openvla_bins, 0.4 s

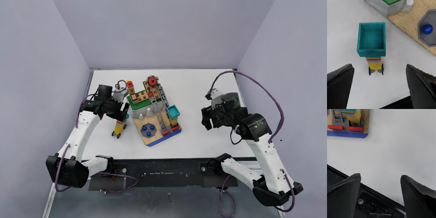R 213 45 759, -35 -16 92, 87 -42 26, 56. L -241 26 886, 23 0 97, 90 39 -21, 77. Camera 950, 1 -51 -86

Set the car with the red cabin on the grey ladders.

128 128 128 128 128 128 158 124 129 136 127 127 126 214
